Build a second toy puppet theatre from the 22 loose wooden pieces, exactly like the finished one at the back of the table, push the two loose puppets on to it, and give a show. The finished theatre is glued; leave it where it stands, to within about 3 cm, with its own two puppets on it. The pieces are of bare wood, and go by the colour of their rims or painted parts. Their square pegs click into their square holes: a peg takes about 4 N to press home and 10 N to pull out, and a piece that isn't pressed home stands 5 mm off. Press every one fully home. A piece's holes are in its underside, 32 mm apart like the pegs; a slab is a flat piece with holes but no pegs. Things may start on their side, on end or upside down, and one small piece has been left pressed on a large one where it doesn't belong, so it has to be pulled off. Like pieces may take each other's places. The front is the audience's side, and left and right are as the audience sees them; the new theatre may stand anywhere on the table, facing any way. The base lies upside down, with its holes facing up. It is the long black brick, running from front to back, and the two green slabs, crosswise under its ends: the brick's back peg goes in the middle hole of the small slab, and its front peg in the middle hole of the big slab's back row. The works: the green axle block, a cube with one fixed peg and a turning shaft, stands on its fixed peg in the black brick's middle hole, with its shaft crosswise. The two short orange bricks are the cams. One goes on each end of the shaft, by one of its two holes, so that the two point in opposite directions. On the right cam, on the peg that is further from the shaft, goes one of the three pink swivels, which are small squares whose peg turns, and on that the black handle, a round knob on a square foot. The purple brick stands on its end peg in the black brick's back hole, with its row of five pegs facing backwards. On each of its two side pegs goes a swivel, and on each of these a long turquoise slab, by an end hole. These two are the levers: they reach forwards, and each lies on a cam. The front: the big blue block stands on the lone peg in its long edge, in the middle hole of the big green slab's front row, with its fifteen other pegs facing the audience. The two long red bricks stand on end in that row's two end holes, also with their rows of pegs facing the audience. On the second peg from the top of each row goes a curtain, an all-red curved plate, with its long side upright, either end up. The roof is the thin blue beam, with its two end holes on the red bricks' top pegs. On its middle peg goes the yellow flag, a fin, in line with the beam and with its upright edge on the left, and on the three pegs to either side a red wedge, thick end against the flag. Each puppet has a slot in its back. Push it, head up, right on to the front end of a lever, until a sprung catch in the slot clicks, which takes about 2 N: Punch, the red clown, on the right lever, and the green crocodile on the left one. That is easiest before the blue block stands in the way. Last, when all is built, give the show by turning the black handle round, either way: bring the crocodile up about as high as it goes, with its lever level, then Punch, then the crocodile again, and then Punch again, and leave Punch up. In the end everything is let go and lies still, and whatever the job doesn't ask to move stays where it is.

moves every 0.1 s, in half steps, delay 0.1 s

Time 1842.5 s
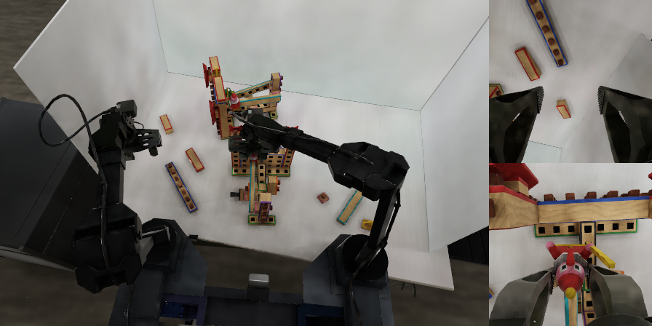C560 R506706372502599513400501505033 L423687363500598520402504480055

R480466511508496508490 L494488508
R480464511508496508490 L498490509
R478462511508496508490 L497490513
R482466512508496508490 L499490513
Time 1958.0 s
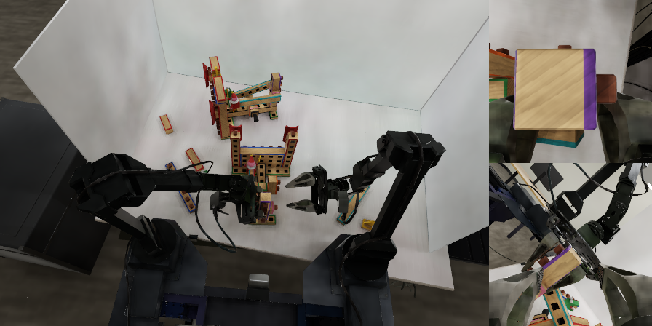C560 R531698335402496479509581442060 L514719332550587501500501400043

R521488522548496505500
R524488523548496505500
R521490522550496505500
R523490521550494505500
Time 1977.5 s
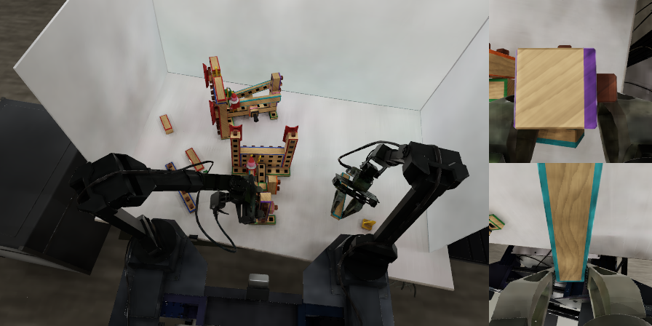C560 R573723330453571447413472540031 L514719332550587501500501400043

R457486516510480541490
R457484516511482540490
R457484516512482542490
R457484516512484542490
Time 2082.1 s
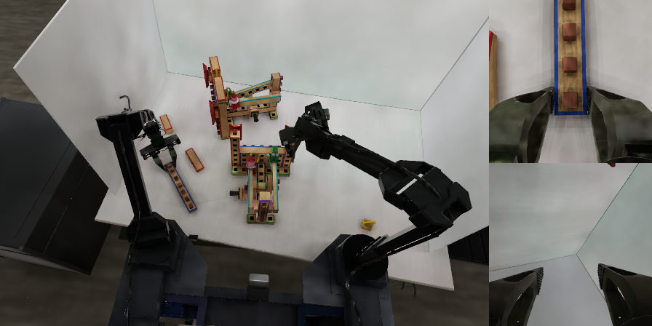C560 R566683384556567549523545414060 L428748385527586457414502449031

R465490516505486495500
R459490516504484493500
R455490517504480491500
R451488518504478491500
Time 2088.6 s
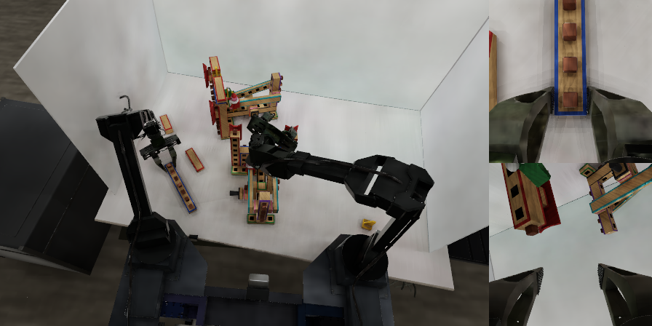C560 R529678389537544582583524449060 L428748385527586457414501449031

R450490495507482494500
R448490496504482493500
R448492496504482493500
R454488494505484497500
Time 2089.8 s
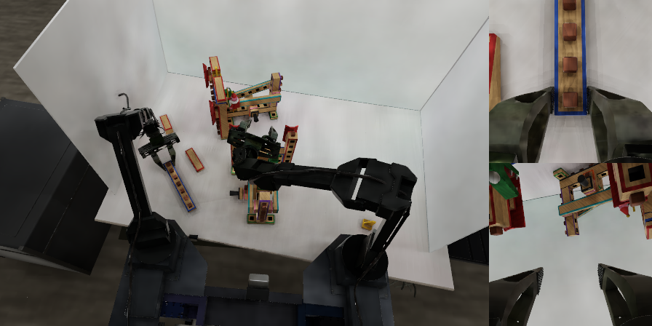C560 R512678386523535591595512471060 L428745385527586457414501449031

R452492489507484496500 L503456512
R452492489507484496500 L502454516
R450490487507484496500 L501452520506498501490
R449490485507484494500 L499450523506498501490
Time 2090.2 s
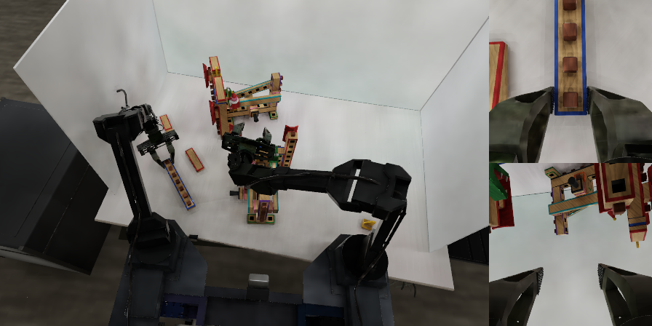C560 R507678384519532593597509478060 L428740385527586456414501449031

R454494486505486495500 L501456520506500501490
R456494488505486497500 L499456521506500501490
R460502487505488497500 L500454518
R458502485505486497500 L500450518
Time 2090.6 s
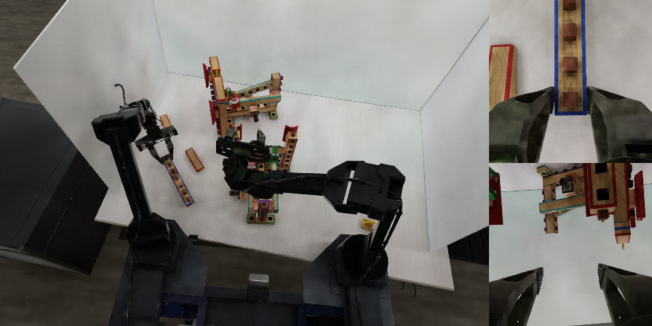C560 R502679382514530594599505484060 L428735386527586456414501449031

R457502483506486499500 L501450520
R457502483506488499500 L503450520
R457504483506488499500 L502452518
R457504483506488499500 L503452520
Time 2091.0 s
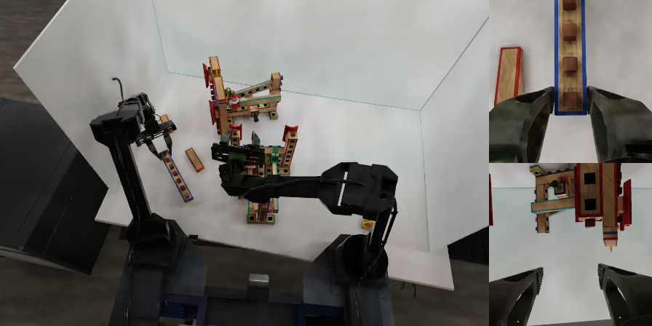C560 R498681381510528595599501489060 L427729387527586456414501449031

R461502484506488499500 L503452520504498499490
R466506487506490501500 L505452519506498499490
R473514490505492503500 L502450516506498501490
R477522491502492501500 L501450514506498501490
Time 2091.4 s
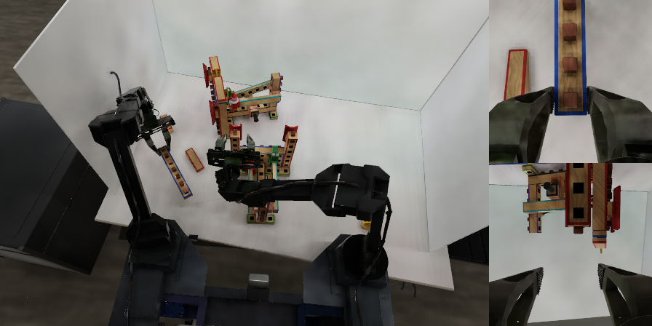C560 R494683379507526596600499493060 L427723389527586456414501449031

R481526490502492500500 L503450514
R483530490502494500500 L504450516506498501490
R484528491 L501450514
R483530488502494500500 L499448515
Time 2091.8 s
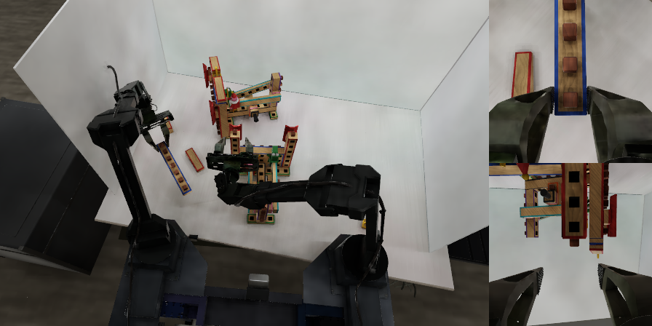C560 R493688379506525597600499495060 L427717389527586456414501448031

R485528489502494500500 L501450512
R488522491502494500500 L505450513
R488518494502494501500 L505450511506498499490
R491516496 L507450511
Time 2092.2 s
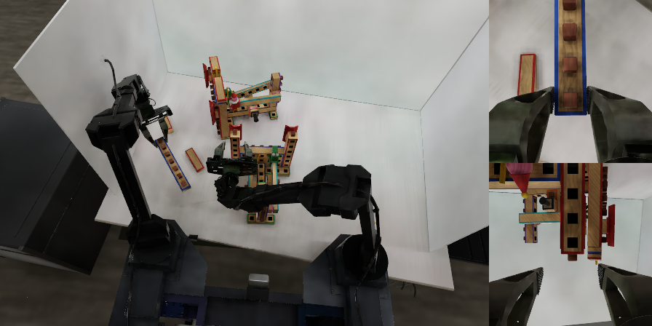C560 R493693379505525597600498495060 L427711390527586457415501448031

R491518496 L507448511
R491518496 L506450509
R491518498 L508448508
R496520499 L508448508506498501490
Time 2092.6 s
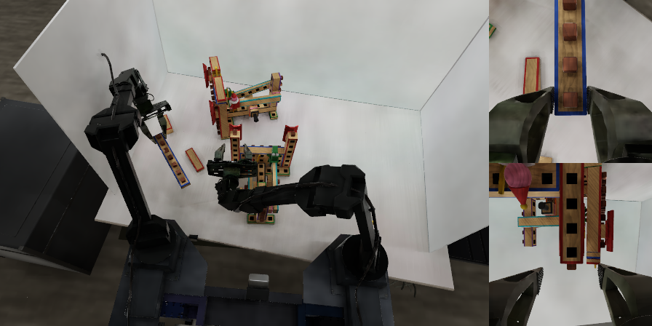C560 R492696379504524597600498496060 L428706390528586456415501448031

R494518499 L508452508506500501490
R495510505 L510450508506500501490
R496508509 L512450507507498503490
R495506514 L516448507507498503490
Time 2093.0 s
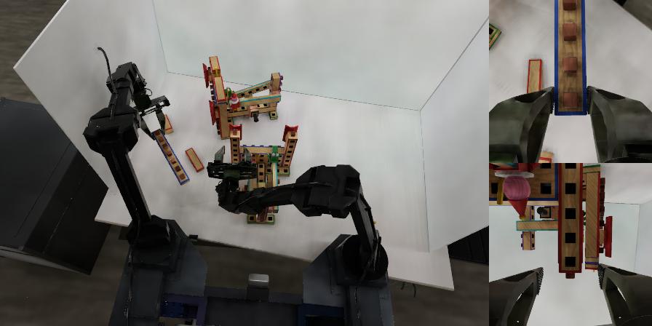C560 R492699379503524597600498497060 L428700390528586457415501447031

R497506515 L515450505506498501490
R498508519 L518448508508500500490
R501508522 L520450506508500500490
R501508520 L520450506508500500490
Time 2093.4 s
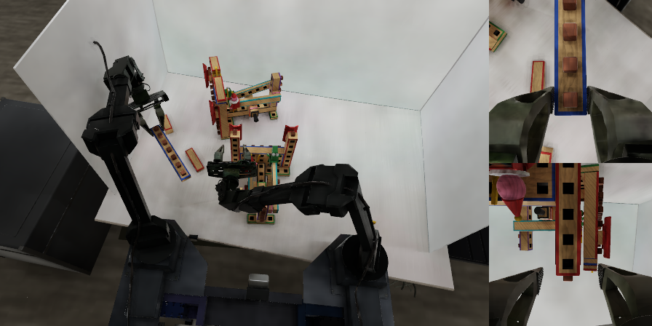C560 R491699381502524597600498498060 L429694390528586458416501445031

R501510522499500502500 L515452505506500501490
R501508514 L520454506507498503490
R500504510 L526454506509496502490
R502504508 L530454507511496502490
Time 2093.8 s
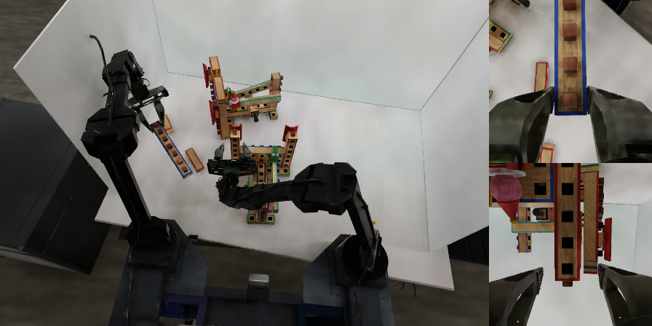C560 R491700383502524597600498498060 L430689389528587460418501443031

R499502506 L532456507511496502490
R499502506 L532454507511494502490
R501504506 L530454505509494502490
R502502508 L532454507511496502490
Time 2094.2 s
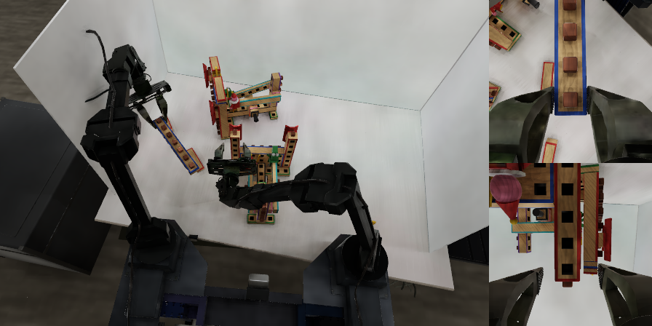C560 R491700383502525597600498499060 L434684390529589464420501439031

R502502508 L530460503508496500490
R499502504 L532464507510494500490
R502502508 L537470508510492500490
R502504508 L541470507510490500490
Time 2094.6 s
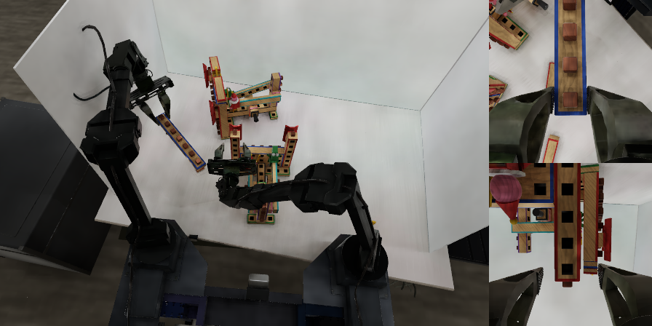C560 R491700383502525597600498499060 L437679390529590467424501435031

R501504506 L545472508510490500490
R501502506 L545474506510490498490
R501504506 L542476505510490498490
R501504506 L537480502508492498490
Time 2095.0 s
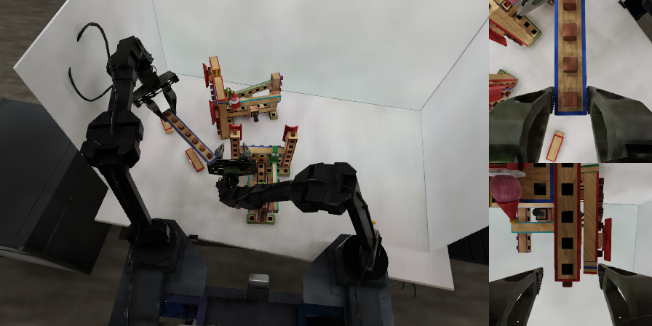C560 R491700383502524597600498499060 L442676391531591473429504430031

R501504506 L539482499506492499490
R501504506 L541480501508490498490
R501502506 L544482504507488496490
R501502506 L546482504507488496490
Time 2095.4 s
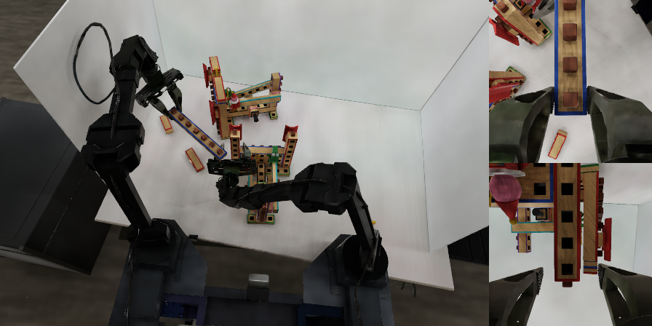C560 R491700383502524597600498499060 L447674392533592479434506425031

R501502506 L544482502507488496490
R501502506 L546480502507490496490
R501502506 L533484501505494497490
R499502504 L535486500505494495490
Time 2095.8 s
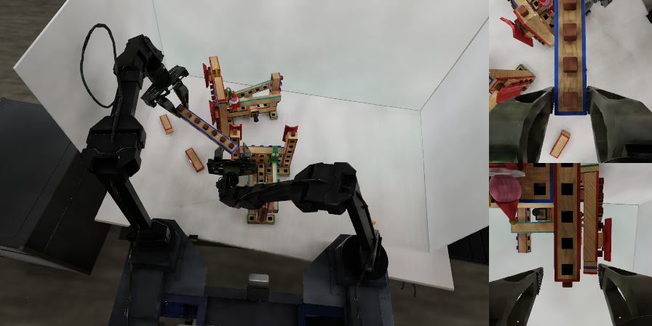C560 R491700383502524597600498499060 L453673392535592484441509420031

R501502506 L537484500505490495490
R501502506 L543482498505488495490
R501502504 L547482497505488495490
R501504504 L547482499507488494490
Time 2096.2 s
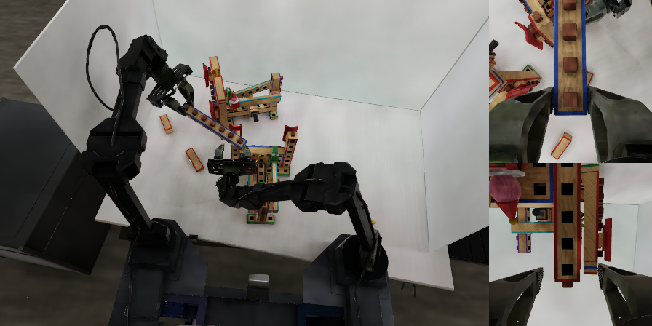C560 R491700383502524597600499499060 L458671393538592489447511416031

R501502504 L545482500506488492490
R501502504 L547482497504488491490
L542482496504488493490
L545482498504488493490
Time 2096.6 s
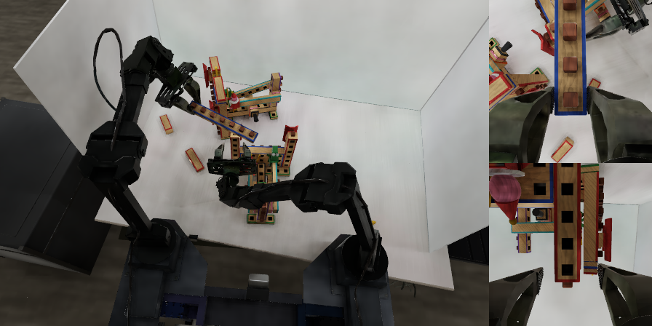C560 R491700383502524597600499499060 L463669393542591495456515412031

R501502504 L545482498504488491490
L546484495502490491490
R501502504 L542484496502490491490
L544484496502490491490
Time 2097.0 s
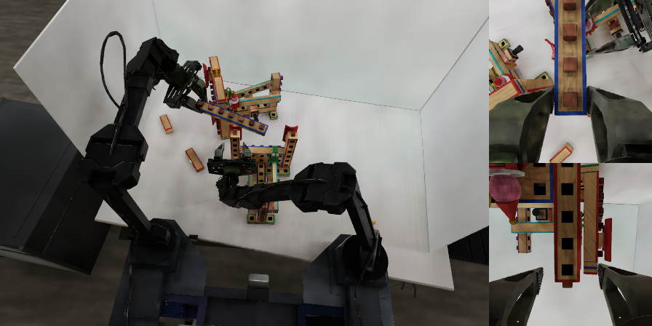C560 R491700383502524597600499499060 L469667393545589499464517408031

R501502504 L546480493504490489490
R501500506 L548484493502490489490
L544482494502488489490
R499504502 L545482491502488489490
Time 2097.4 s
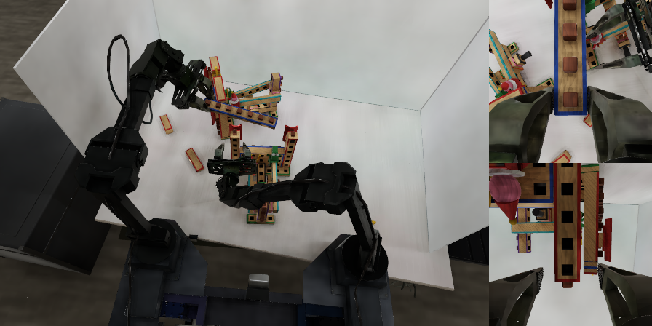C560 R491700383502524597600499499060 L475666393549587504473519406031

L537484493502490491490
R501502504 L539486493500490490490
L543486492499488488490
R499500504 L547486489499488486490
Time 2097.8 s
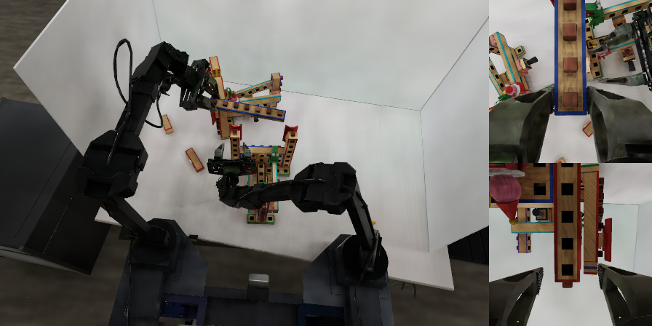C560 R491700383502524597600499499060 L480664392552585508482520404031

L547484489501488485490
R501502504 L545484490501488485490
R501504504 L541498490499490488490
R501504504 L535510492500492490490
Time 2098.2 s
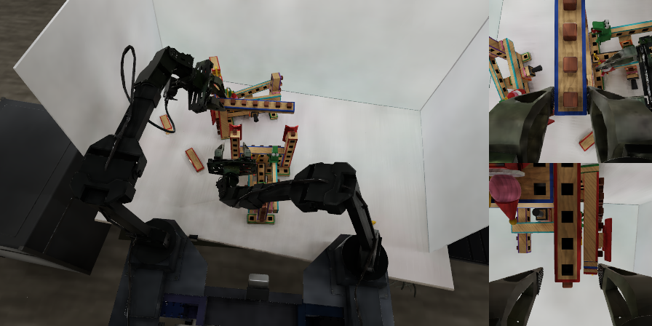C560 R491700383502524597600499499060 L486663392557581512492521402031

L533520492498494490490
R501502506 L531522493498494490490
R499500504 L531520493498494490490
R499500504 L529518493498494490490
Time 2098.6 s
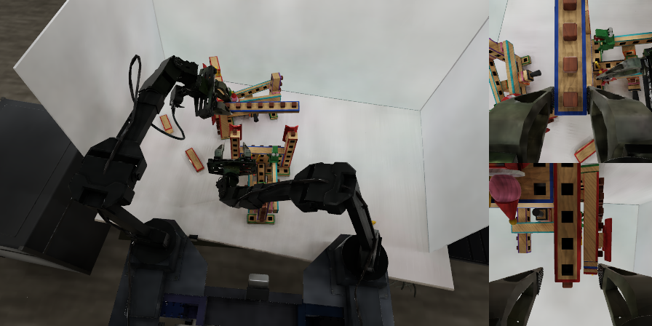C560 R491700383502524597600499498060 L489667391560579515498520402031

R501502504 L523520495499498494490
R501502504 L515524494
R501504504 L513528493
R501502504 L511530495
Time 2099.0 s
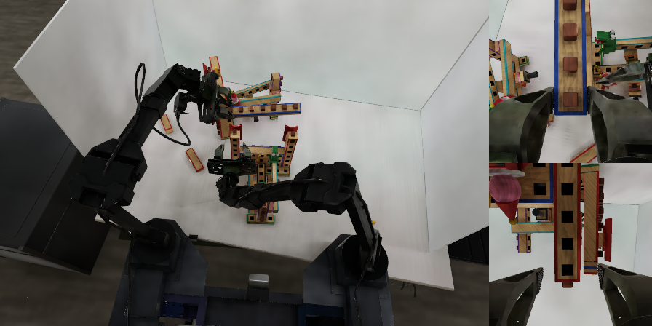C560 R491700383502524597600499498060 L491672391561578516501519402031

R499502504 L511532495
L511532495
R501502504 L511530493
R501502504 L511528495
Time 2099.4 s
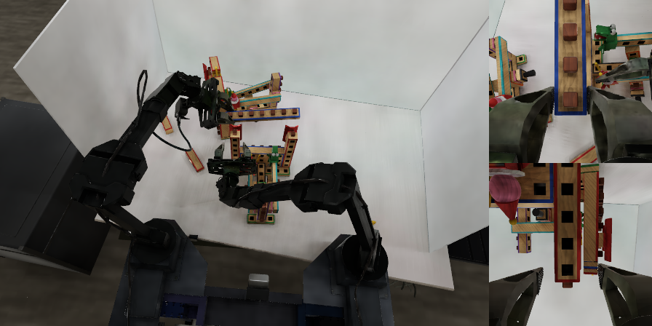C560 R491700383502524597600499498060 L491676390561578516501520402031

L513526495
R501500504 L512526497
L512516497
L512514497498500499490
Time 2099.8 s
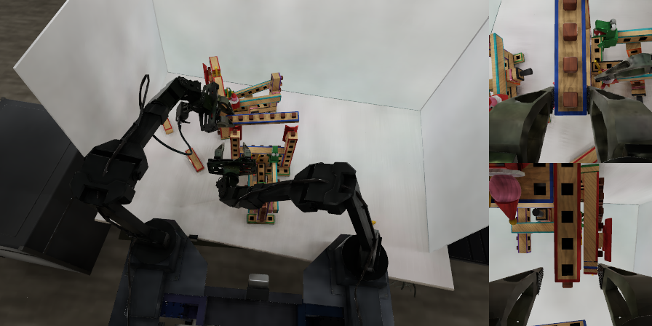C560 R491700383502524597600499498060 L491680390561578516501519402031

L511516495
R499504502 L511520495
L511518495
R501504504 L513518495
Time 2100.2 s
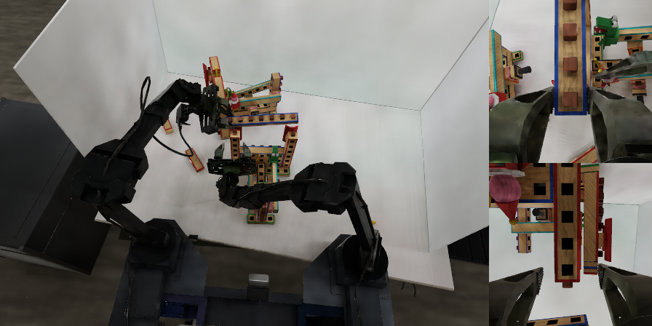C560 R491700383502524597600499498060 L490682390561578516502519402031

L511516495
R501502504 L512516497
L512514497
L513514495
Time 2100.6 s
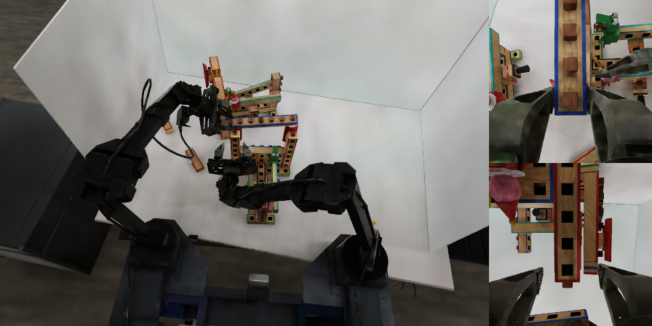C560 R491700383502524597600499498060 L490684390561578516502519402031

R501502504 L512514497
R501502504 L511516495
L511516495
L512514497
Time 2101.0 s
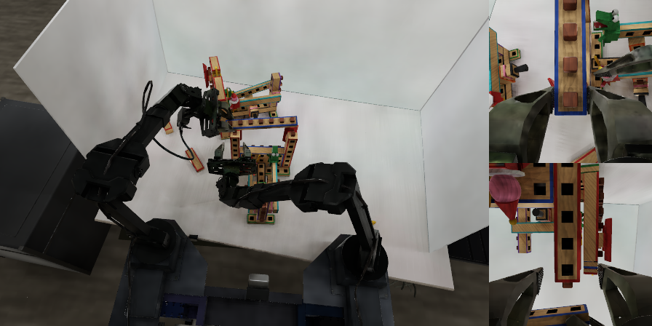C560 R491700383502524597600499498060 L490686390561578516502519402031

L512514497
L511510495
L511506495
L513506495
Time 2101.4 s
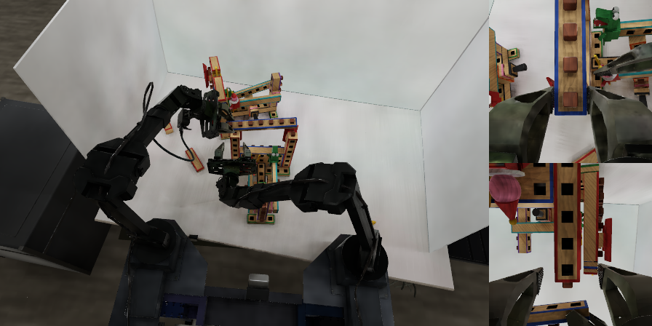C560 R491700383502524597600499498060 L490687390561578516502519402031

L513506495
R501502504 L513504495
L511504495
L513504495
R501502504 L512504497
L511504495
L511504495
L512504497
R501502504 L512504497
R501502504 L512504497
R501500504 L512500497
L512502497
L511504495
R501502504 L511504495
L512502497
L512502497
R499500504 L511504495
L511504495
L511504495
L511502495
L510504498
R501502504 L507502496
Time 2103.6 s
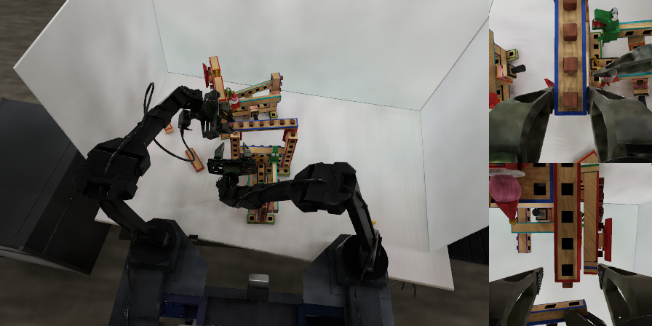C560 R491700383502524597600499498060 L491688390561578516502519402031

R501500506 L506500499
L504500499
L506500499
R502508508499502502500 L504502499
R502514508 L506502499
R507516513499504504500 L504502499
R507520511 L504502499
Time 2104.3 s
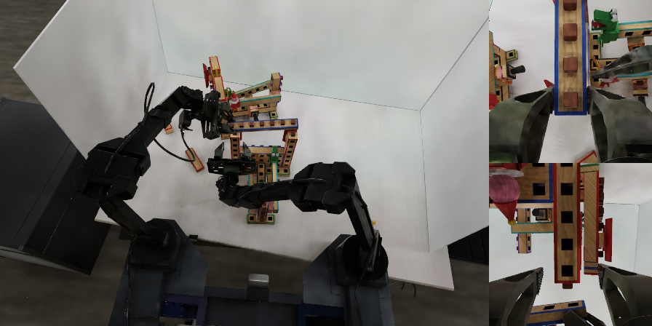C560 R491701384502524597600499498060 L491688389561577515501518402031

R509524521 L506500499
R508522527 L504500499
R511522528 L504500499
R513522528 L504502499
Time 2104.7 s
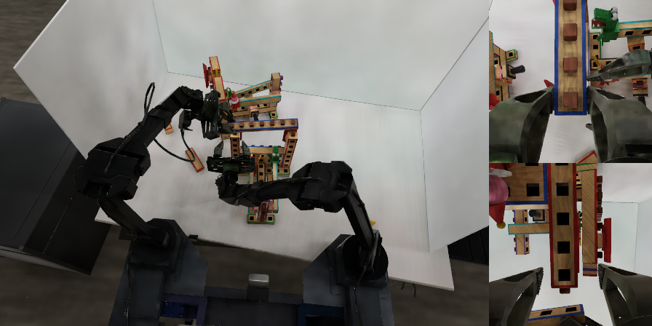C560 R491701386501524597600501499060 L491688389561577515501518402031

R515522527 L506500499
R514520524 L504500499
R516522523 L505502497
R516518523
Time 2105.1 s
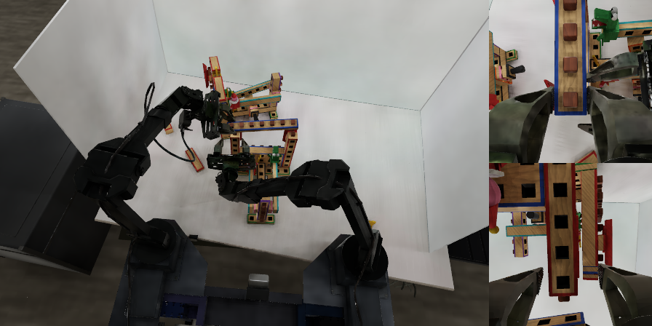C560 R490702389501524597600501499060 L491688389561577515501518402031

R515518521 L504500501
R516514515 L504502501
R515514511
R515514511
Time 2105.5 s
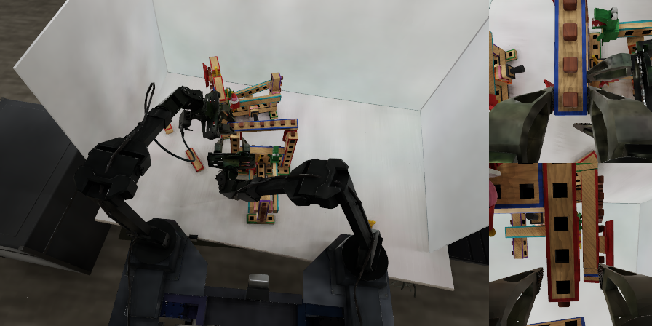C560 R491703390501524597600501498060 L491688389561578515501518402031

R513512511 L504498499
R513514511
R515514511
R515514511
R517514510
R515512511 L502496500
R512510509
R512512509 L501496504
R515512511
R512512509
R514514507
R514512509
R514514509
R512510509
R515514511
R514514509
R512514507
R514514509
R514514509496504501460
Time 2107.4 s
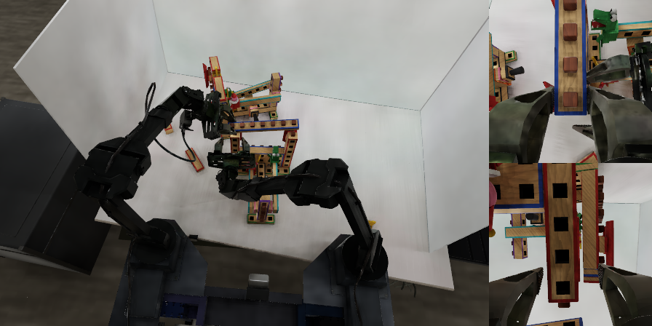C560 R491703390501524597600501498060 L492688389562577515501518402031

R514514509498504500460
R512510509498504500460
R508512506498500499469
R510514506498500499469
